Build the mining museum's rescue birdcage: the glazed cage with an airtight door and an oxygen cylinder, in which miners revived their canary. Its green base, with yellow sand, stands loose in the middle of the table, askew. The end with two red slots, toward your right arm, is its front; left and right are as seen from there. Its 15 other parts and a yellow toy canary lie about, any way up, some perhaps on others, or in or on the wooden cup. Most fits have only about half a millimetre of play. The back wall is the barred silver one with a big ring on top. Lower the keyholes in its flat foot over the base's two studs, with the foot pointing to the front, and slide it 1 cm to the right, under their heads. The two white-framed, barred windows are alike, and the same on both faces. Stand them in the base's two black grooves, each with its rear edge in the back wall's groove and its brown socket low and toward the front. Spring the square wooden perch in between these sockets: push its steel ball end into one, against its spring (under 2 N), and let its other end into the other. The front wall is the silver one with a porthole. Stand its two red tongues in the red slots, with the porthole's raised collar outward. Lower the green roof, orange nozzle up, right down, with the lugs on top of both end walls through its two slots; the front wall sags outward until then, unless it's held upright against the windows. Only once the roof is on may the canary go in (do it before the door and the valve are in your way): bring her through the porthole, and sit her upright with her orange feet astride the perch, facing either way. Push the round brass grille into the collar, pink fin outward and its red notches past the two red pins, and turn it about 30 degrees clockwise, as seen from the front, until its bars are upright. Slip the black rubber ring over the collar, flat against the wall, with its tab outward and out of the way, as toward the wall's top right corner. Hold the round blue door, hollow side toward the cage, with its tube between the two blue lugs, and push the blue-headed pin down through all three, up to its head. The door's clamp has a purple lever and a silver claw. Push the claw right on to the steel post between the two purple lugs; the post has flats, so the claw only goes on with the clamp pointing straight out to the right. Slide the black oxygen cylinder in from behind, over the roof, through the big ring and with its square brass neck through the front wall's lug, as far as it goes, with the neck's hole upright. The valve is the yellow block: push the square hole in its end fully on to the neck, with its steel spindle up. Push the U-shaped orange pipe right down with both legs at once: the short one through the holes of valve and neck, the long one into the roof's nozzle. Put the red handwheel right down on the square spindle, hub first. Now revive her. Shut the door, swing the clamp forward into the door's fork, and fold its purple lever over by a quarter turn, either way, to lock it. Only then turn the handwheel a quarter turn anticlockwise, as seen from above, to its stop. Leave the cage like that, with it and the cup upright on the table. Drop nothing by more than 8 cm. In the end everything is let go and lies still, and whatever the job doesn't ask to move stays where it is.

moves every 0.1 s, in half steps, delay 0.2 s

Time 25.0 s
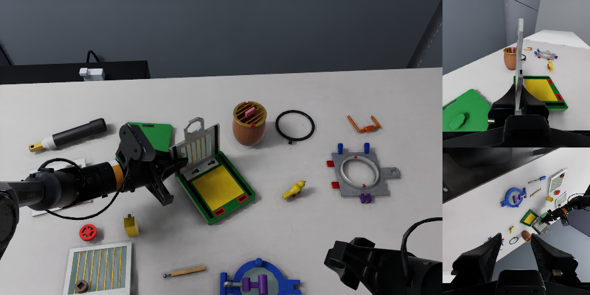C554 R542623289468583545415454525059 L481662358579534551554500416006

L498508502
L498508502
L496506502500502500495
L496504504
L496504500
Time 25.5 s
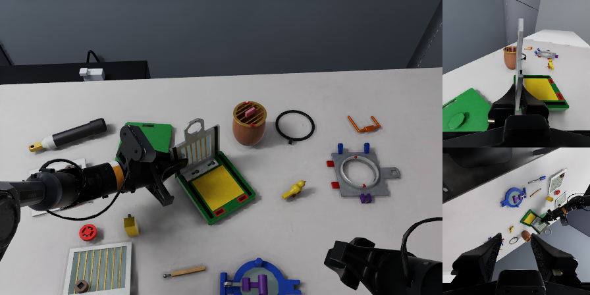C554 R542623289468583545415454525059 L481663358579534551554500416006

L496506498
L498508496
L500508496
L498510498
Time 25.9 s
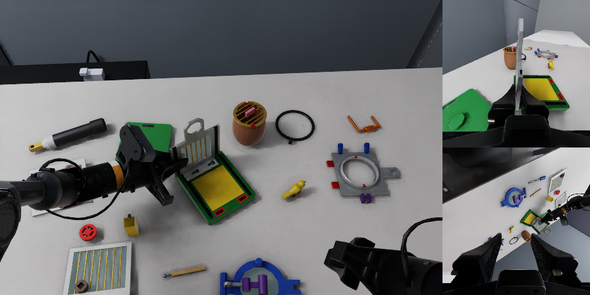C554 R542623289468583545415454525059 L481663358579534551554500416006

L498512498
L496514498
L496516498
L496514498
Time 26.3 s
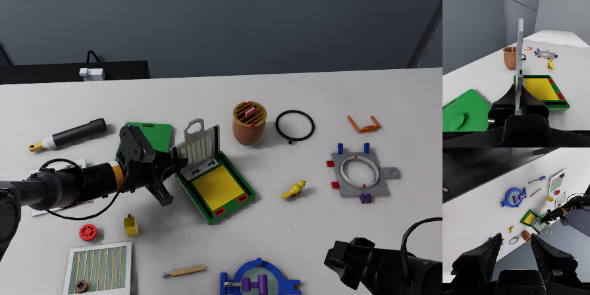C554 R542623289468583545415454525059 L481663358580533550553501415006

L496514498
L496514498
L496514498
L496514498
L496514498
L496514498
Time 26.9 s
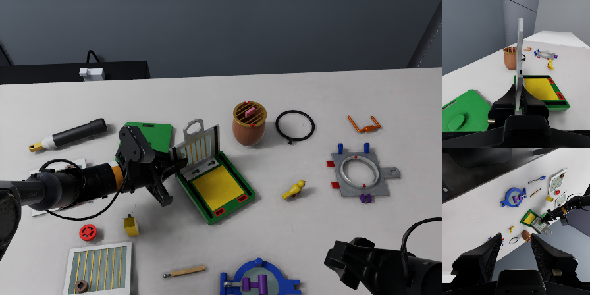C554 R542623289468583545415454525059 L481663358580532550553500415006

L496514498
L496512498
L498512498
L498510500
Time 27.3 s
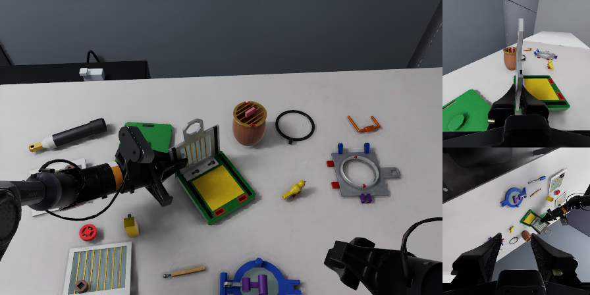C554 R542623289468583545415454525059 L481663358580532550553500415006

L498508500
L498506500
L498500500
L500496500
L500492500
L500488500
L502486500
L502482500
L504474500
L504474500
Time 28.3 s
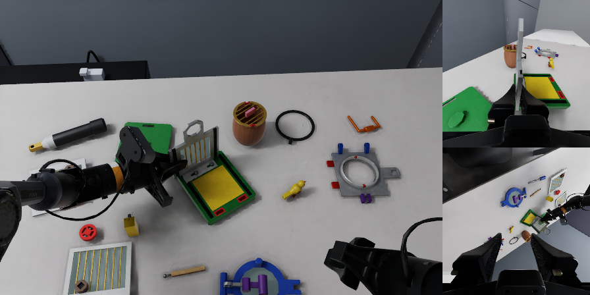C554 R542623289468583545415454525059 L481664358579535550554499416006

L504474500
L504474500
L504476500
L504478500
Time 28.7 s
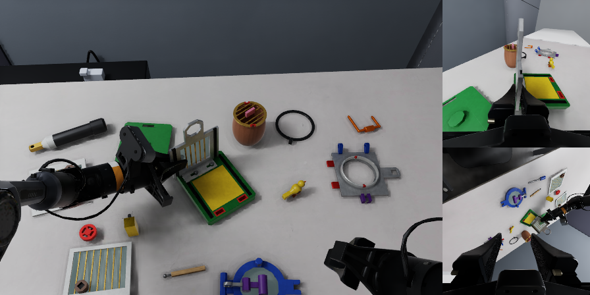C554 R542623289468583545415454525059 L481664358579536550554499416006

L504480500502502494495
L504482502502502494495
L504484502502502494495
L504484502504502494495
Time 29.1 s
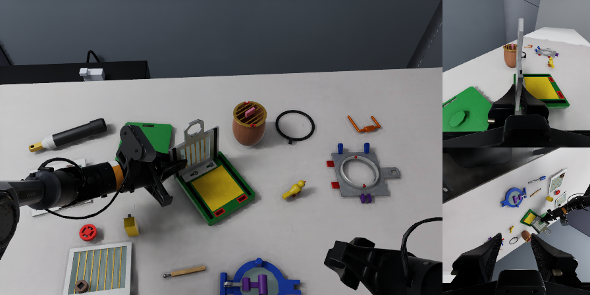C554 R542623289468583545415454525059 L481663358579537550554500416006

L500486500504498494495
L498488500502496496495
L498488498502496496495
L498488500
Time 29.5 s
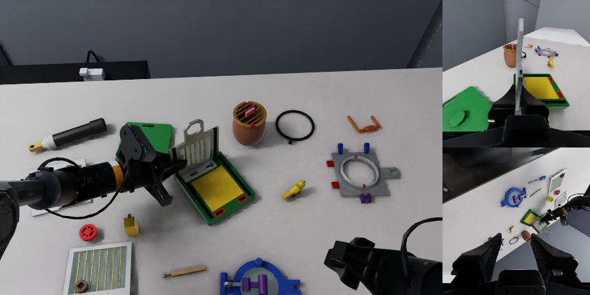C554 R542623289468583545415454525059 L481663358579537550554499416006

L496504498
L494518498
L494522498496496502495
L494520498
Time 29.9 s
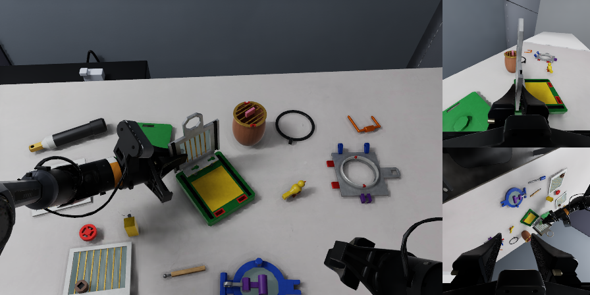C554 R542623289468583545415454525059 L481659358580532551554500416006

L496516498
L496514500
L498512500
L498510500
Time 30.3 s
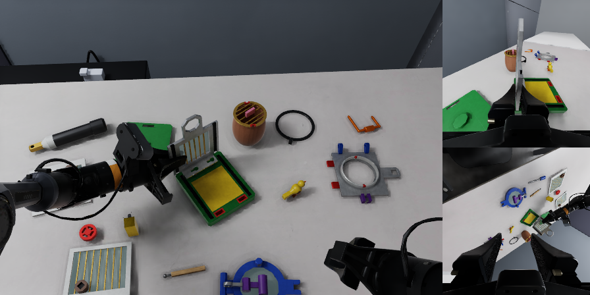C554 R542623289468583545415454525059 L481660358579532552555500417006

L498506500
hold
hold
hold
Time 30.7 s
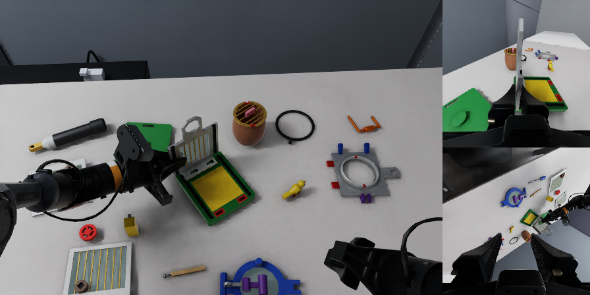C554 R542623289468583545415454525059 L481661357579533552555499417006

L500502500
L500504500
L500506502
L498504502
L498502504500502500495
L498500502
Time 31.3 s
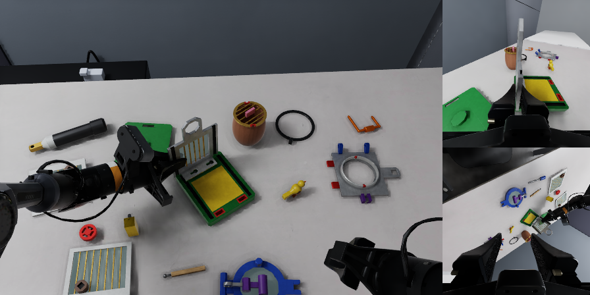C554 R542623289468583545415454525059 L481662358578534552556499417006

L500498500
L504498498
L506498496
L506500500
L504500502
L502500502
L500500504500500500495
L500502500
L498502498
L502504498502502500495
L506504496500504500495
L508504499500502500495
L508504503500498500495
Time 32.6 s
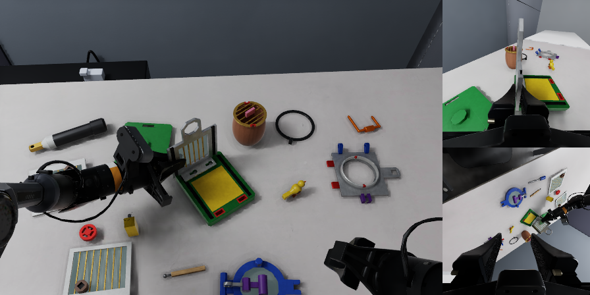C554 R542623289468583545415454525059 L480663358578534552556499417006

L504506502
L500508500
L498508500500502502495
L498510500
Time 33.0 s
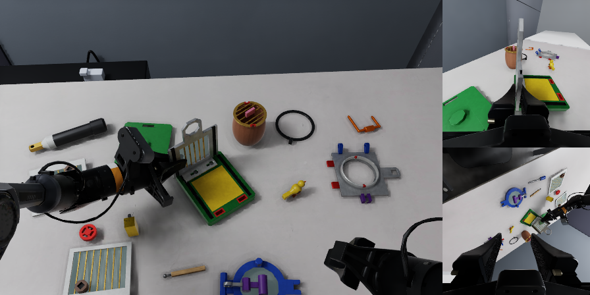C554 R542623289468583545415454525059 L481663358578534552556499417006

L498510500
L500508498
L500508498
L500508500
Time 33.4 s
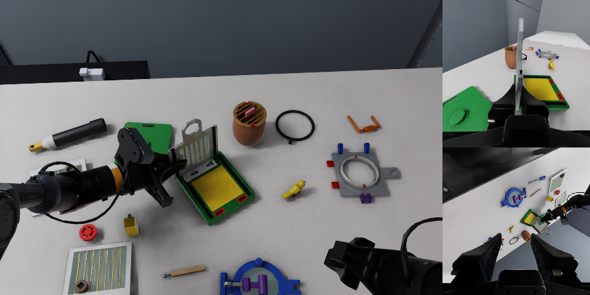C554 R542623289468583545415454525059 L481663357578533552556499417006

L500506500
hold
hold
L502500502
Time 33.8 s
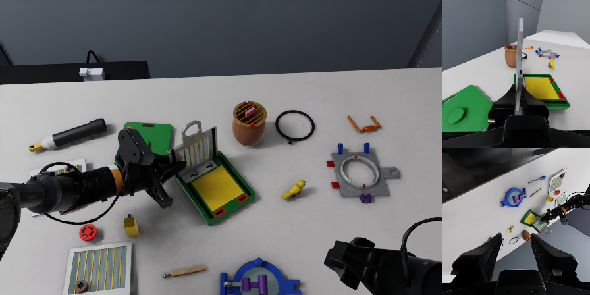C554 R542623289468583545415454525059 L480664357578534552556498417006

L504500502
L506500504
L508500505
L512500505
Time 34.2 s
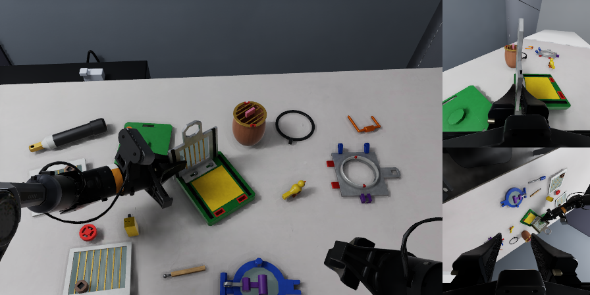C554 R542623289468583545415454525059 L481664358579534552555499417006

L514500505
L516500505
L515500507
L515500507
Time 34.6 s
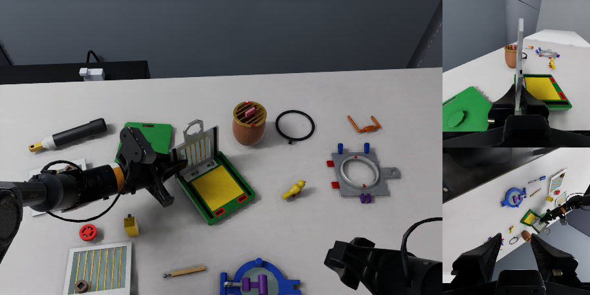C554 R542623289468583545415454525059 L481664358579534552555500416006

L512500505
L508500503
L506500502
L506500502
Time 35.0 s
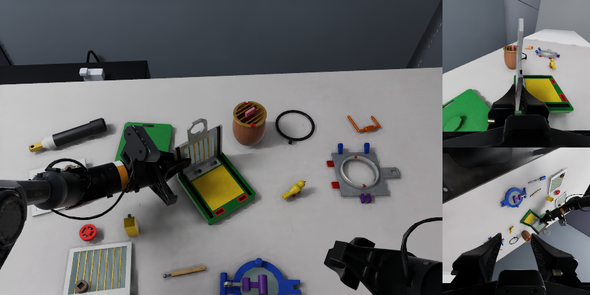C554 R542623289468583545415454525059 L483664359579534551554500416006

L506500502
L504500500
hold
hold
L502500500500500500520
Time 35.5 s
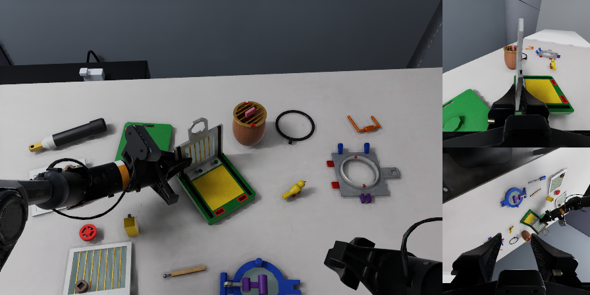C554 R542623289468583545415454525059 L483664359579534552555500416006

L502500500500500500520
L500500500500500500514
hold
hold
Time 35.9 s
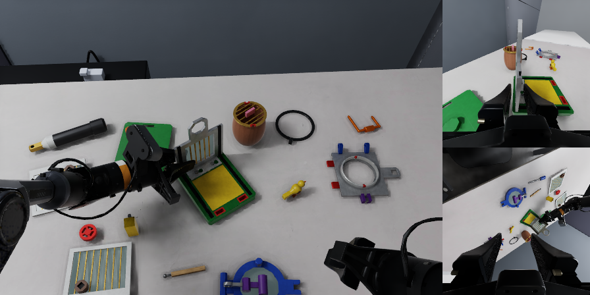C554 R542623289468583545415454525059 L484664359579534552555499417024

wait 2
L486498495
L477494488
L458486471498500502500
L446476454498500504500
L447476440493492509500
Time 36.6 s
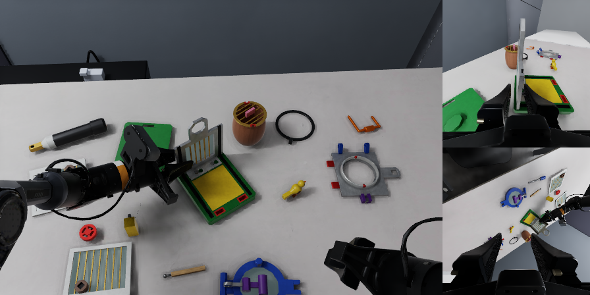C554 R542623289468583545415454525059 L481664359578535552556499417025

L453482432489484515500
L455492436484472521500
L448500446484464523500
L443500457484458519500
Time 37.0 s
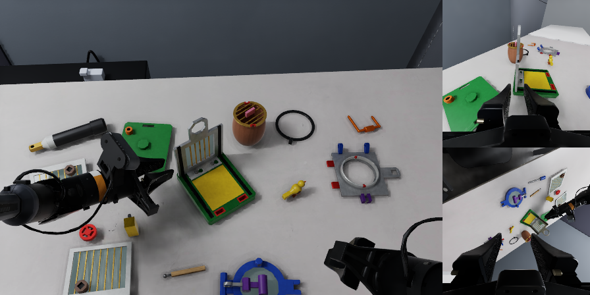C554 R542623289468583545415454525059 L472661350572542556562499421025

L441500465485456515500
L440500471485456511500
L440500473483456509500
L440500475483456507500
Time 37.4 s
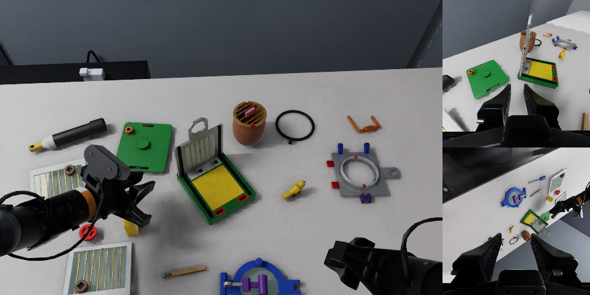C554 R542623289468583545415454525059 L463660344552554566578500438025

L440500475484456505500
L444502473482456501500
L446504472480456500500
L450506470478458498500
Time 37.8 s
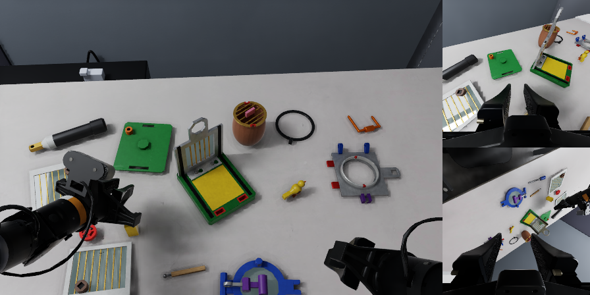C554 R542623289468583545415454525059 L453660340532561572592499460025

L452508468476458496500
L459510463472460494500
L465512459471462492500
L473512456469464491500
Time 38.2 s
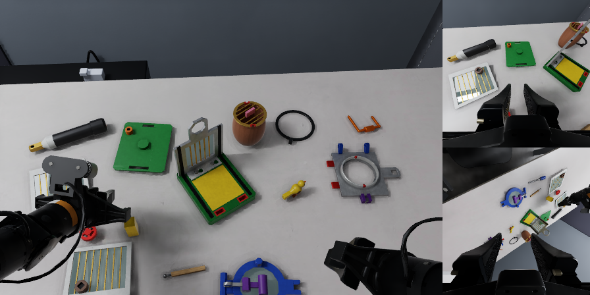C554 R542623289468583545415454525059 L444660336515570570599495484025

L481510456467466489500
L492508453465472489500
L500508450463478489500
L506508444459484491500
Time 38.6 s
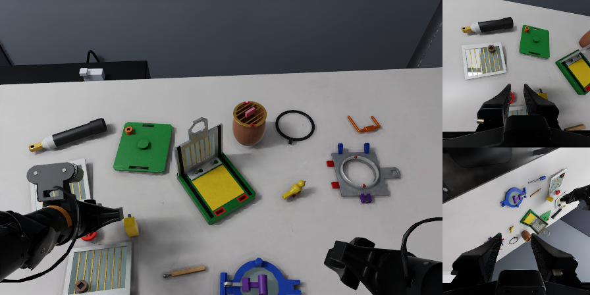C554 R542623289468583545415454525059 L440663329504581558599489508025

L511506441457488491500
L511504437454496492500
L511504433452502494500
L506504430452508498500
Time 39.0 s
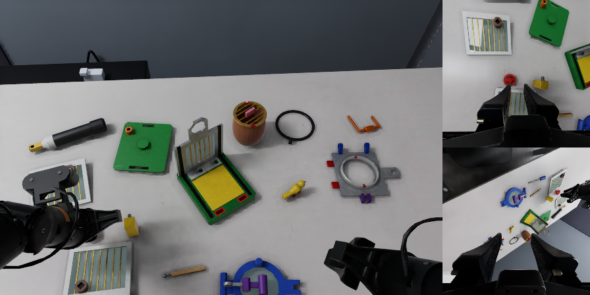C554 R542623289468583545415454525059 L440664320504593538597487522025

L501504432454510502500
L498504450466510503500
L494502455472510504500
L489500461474510504500
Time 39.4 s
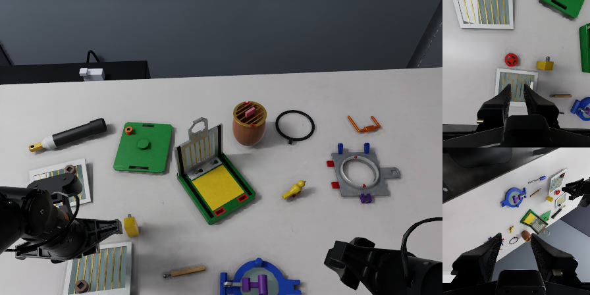C554 R542623289468583545415454525059 L441664310506599514597491522025

L489500463476512504500
L489500465478510504500
L492502475484508503500
L491502481486506503500
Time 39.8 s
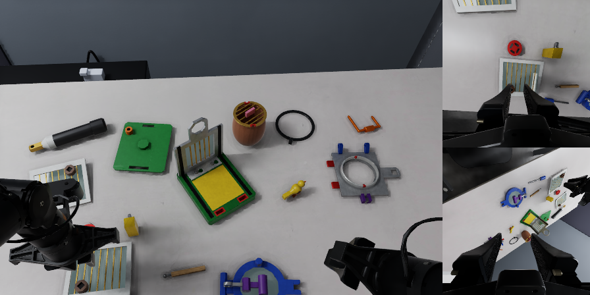C554 R542623289468583545415454525059 L441664306505600503598495519025

L491500483488506503500
L489500481488508503500
L488500479486508505500
L487500481486508505500
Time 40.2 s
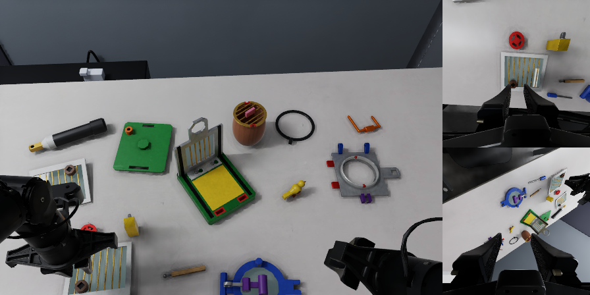C554 R542623289468583545415454525059 L440663302504600494599497516025

L489500485490506503500
L491500491494506504500
L493502493498504504500
L492502495
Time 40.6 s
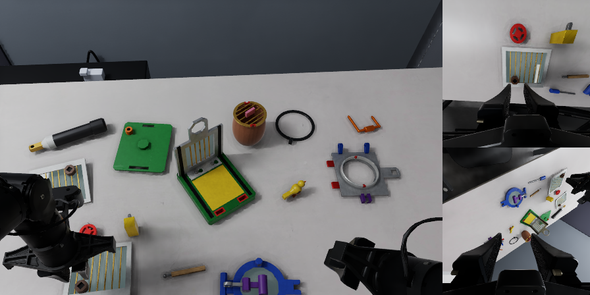C554 R542623289468583545415454525059 L439663300504599489599498515025

L492502495
L492502495
L494502496
L496502496
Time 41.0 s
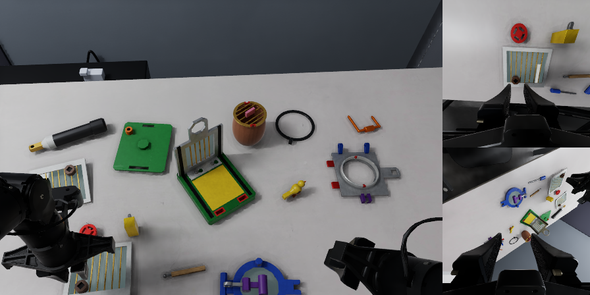C554 R542623289468583545415454525059 L439663300503599489599499514025

L498502496
L498502496
hold
hold
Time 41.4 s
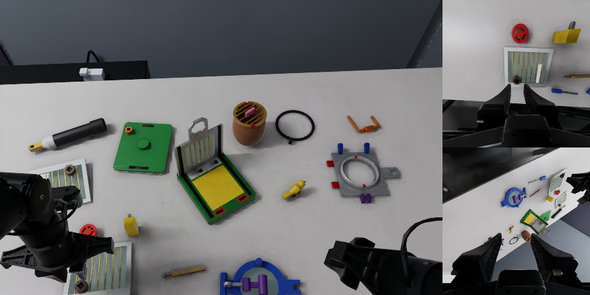C554 R542623289468583545415454525059 L438663300502599489599500513025

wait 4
L500512498498502500514
L500524498498502498514
L500534498498502498507
L502536502
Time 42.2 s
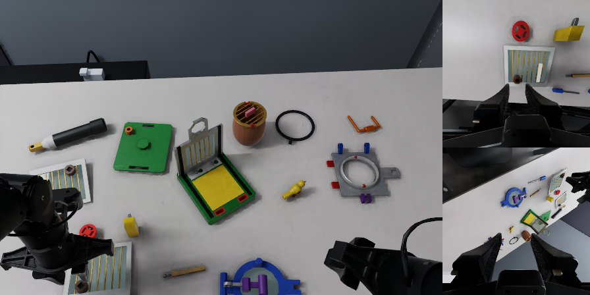C554 R542623289468583545415454525059 L438664299502599487599500513034

L504532506
L505524508
L505520508
L503520508
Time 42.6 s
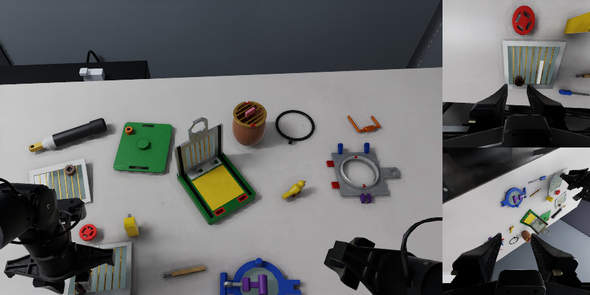C554 R542623289468583545415454525059 L437669297501599484599500511038

L503520508
L503518508
L505516508
L505514508
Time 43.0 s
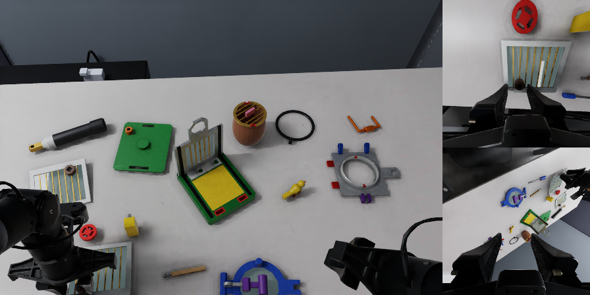C554 R542623289468583545415454525059 L437672297501599484599500511038

L505510508
L503506510
L503504510
L503502510
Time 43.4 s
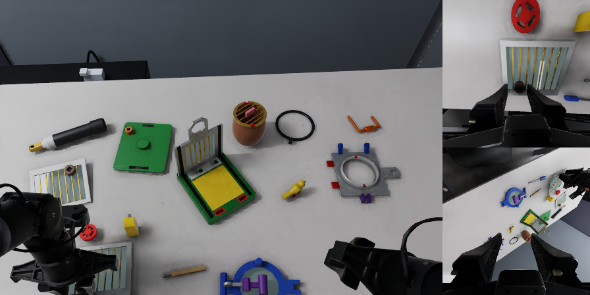C554 R542623289468583545415454525059 L437674297501599484599500511038

L505502508
L505504508
L503502508
L504502506
L504502504
hold
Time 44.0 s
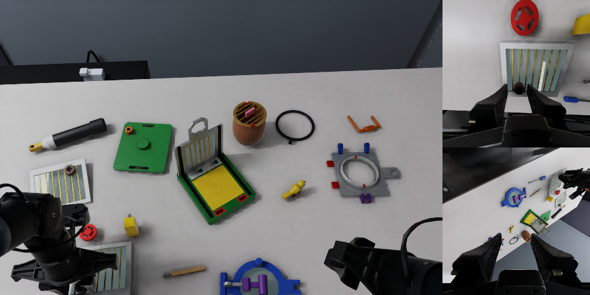C554 R542623289468583545415454525059 L438674298502599486599500511038

hold
hold
hold
R499492514508504505464 L500500500500500500462
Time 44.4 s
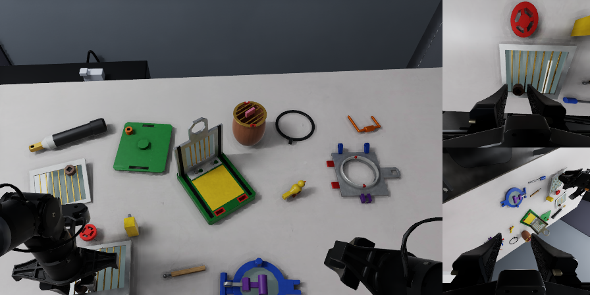C554 R542623289468583545415454525059 L438675298502599486599500512038

R498484528515506511464 L500500500500500500462
R496470548526512520479 L500488500500500500477
R495462562534514525500 L498480498500500502480
R495456568538514527500 L502464494500506500480
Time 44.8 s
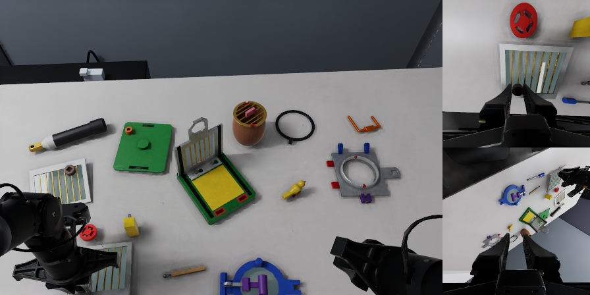C554 R541621292467581549417451524026 L438675298502599486599499512021

R495452568542512527500 L505448492502512498480
R491452565544508526500 L511452485504526494490
R487452565544504526500 L518462477507538491490
R473458560544496522500 L522472476509544489490
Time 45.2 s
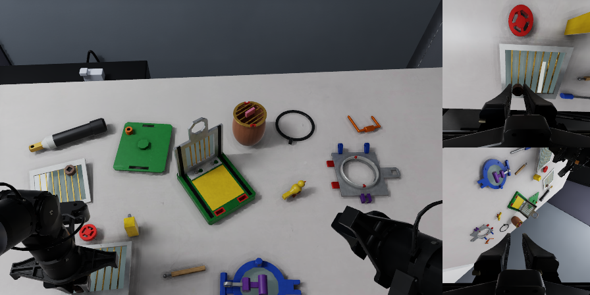C554 R541615302461563567426435518024 L438671298503599487600499509021

R461464557545490520500 L522478472507546487490
R440488547535478515500 L522478474509546487490
R425510538527468512500 L522478480511546489490
R442514521515472507500 L515482485509532493490
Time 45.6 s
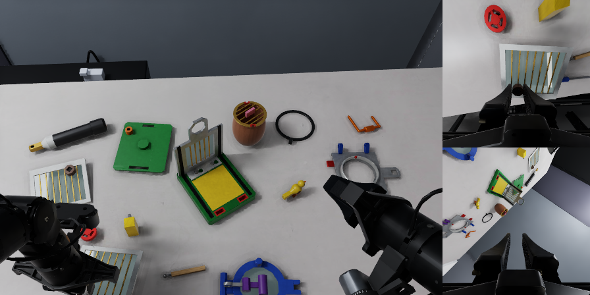C554 R537608312454540579434425500024 L442668295507599491599492486021

R443526512506470504500 L515484491509532493490
R447530510502472502500 L517482493511534491490
R456536504494472500500 L514484495509526493490
R466530497492476499500 L510486495506518496490
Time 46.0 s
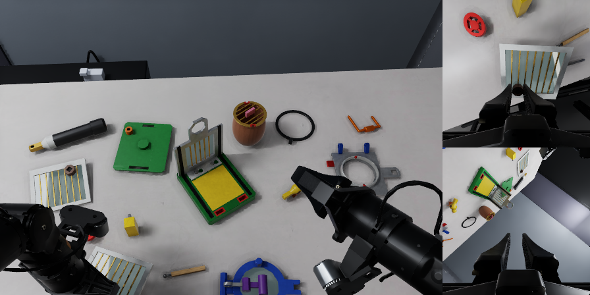C554 R527610316441531574439423483024 L444666293510599493593488466021

R456546493484472501500 L514484497508522495490
R446556494480466500500 L520480500513534491490
R442562493474462504500 L524474502517542489490
R444558492471460506500 L528472504519544489490
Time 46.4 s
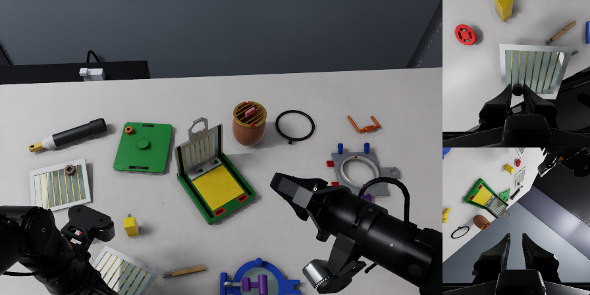C554 R520616317431534564441422477024 L446665292513599495588487454021

R450554492469462506500 L530472506519546489490
R457550491467464507500 L529470512521546490490
R466542493469470506500 L531468518523544490490
R476536494471474506500 L532464525525544490490
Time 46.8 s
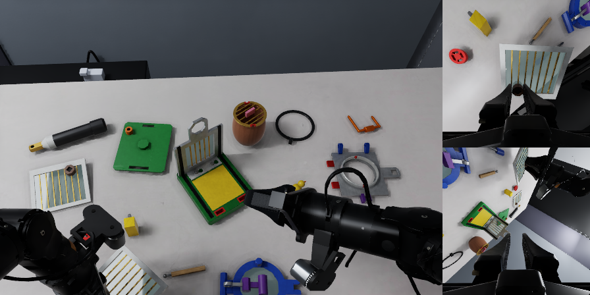C554 R511627316419542541447418478024 L450662292518598499573486433021

R486522495482484505500 L536460529525544490490
R494510496490492503500 L536460529527544490490
R498504498494498502500 L538458531527544490490
L538458531527544490490
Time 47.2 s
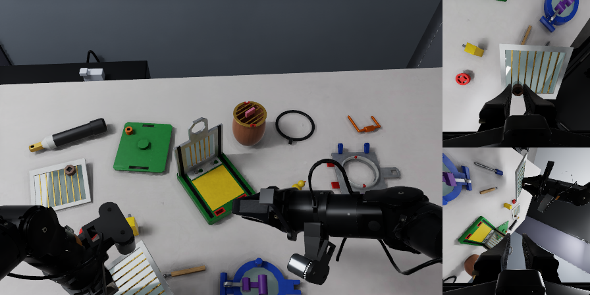C554 R507632315414545525451415482024 L454659295522597503556490418021

L539456533527544490490
L539458533527542490490
L541460533527542492490
L543462536525542492490
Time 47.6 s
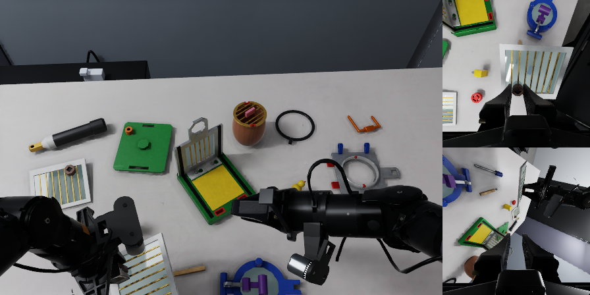C554 R507632315414545524451415483024 L459655299529595508534498406021

L545464536525544494490
L545464536525544494490
L547464538527544494490
L549464538527542494490
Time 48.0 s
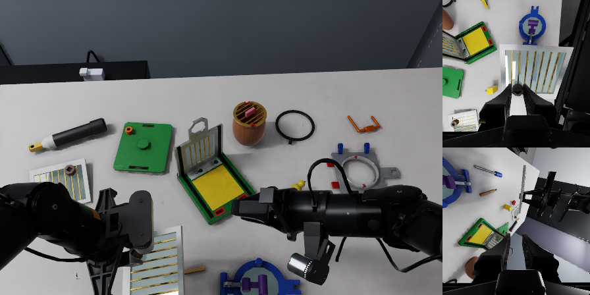C554 R507633315414545523451414484024 L466650305535593513508511401021

L551468540525542494490
L551470538525542494490
L538476527518530495490
L532478525516524495490
